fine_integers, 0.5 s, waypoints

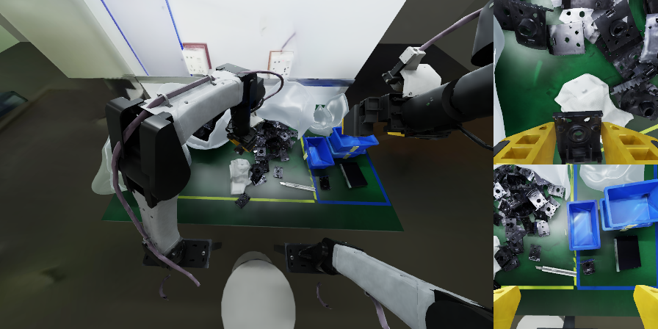R 272 -271 300, 46 2 -89, 1 -100 -2, 94. L 358 31 110, 0 0 -100, -57 -82 0, 36. Camera 43 -1 536, 48 3 -88, 4 -100 -1
27197,-27056,30027,-30324,-6,-7371,9400,35836,3109,11007,-29975,9374,-16,3581

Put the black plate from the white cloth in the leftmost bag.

27204,-27059,30042,-30323,-1,-7380,9400,35871,3243,12577,-30087,9262,-356,3018
